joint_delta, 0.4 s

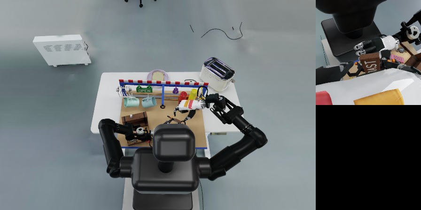R joints 105 -59 -1 95 -68 35 32, 302 -91 346, -56 40 -72, 44 89 15, 54, tips -45 109 189, -51 188 198, -51 123 149, -71 125 142, -93 128 136. L joints -74 21 22 -100 -92 -34 16, 312 -71 273, 69 -46 55, -35 -89 -30, 37, tips -1 132 172, 4 192 184, 17 140 131, 32 150 122, 53 158 115. Camera -172 33 1299, 51 1 -86, 3 -100 0

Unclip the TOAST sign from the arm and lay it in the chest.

R501509521452478530536507t500501500i500500500 L500500500500500500500463i500500500l500500500
